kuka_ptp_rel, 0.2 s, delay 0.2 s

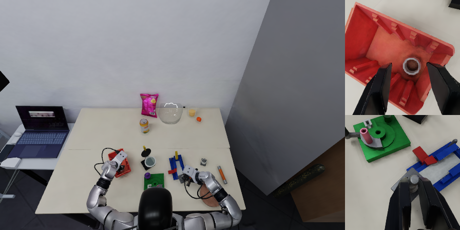R joints -26 -74 16 -24 47 39 44, 267 -122 110, 28 69 -67, 93 -37 1, 11. L joints -50 64 -27 4 -23 66 -42, 360 258 82, 48 -13 -87, -58 -79 -20, 43. Camera -107 -39 1089, 65 -2 -76, -2 -100 2

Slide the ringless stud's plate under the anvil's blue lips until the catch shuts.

R: PTP_REL {A1 -1.58, A2 2.20, A3 1.51, A4 0.71, A5 -0.25, A6 2.55, A7 -2.73}
R: GRIP(0.0)
L: GRIP(42.4)
